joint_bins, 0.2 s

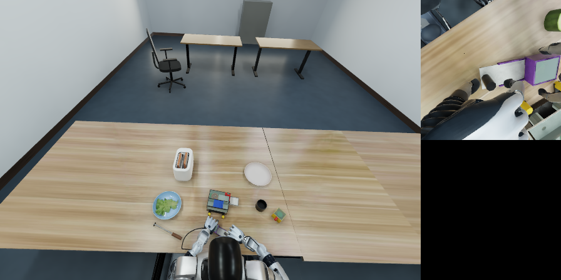R joints 8 -48 26 -13 -76 -25 -13, 183 -74 32, 15 28 -95, 46 83 32, 35, tips 8 74 136, 9 123 135, -5 80 89, -20 82 88, -33 86 82. L joints 6 13 -34 -18 90 4 -34, 226 26 27, 3 -12 -99, 91 -40 8, 64, tips -10 62 136, -13 143 130, 7 81 87, 20 83 85, 34 87 79. Camera -50 65 1147, 68 1 -74, 6 -100 3

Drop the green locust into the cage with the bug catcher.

127 129 129 131 126 128 126 95 128 128 128 128 128 128 128 128 128 128 128 128 128 128 128 128 128 128 131 128 128 131 187 128 128 128 128 128 128 128 128 128 128 128 128 128 128 128
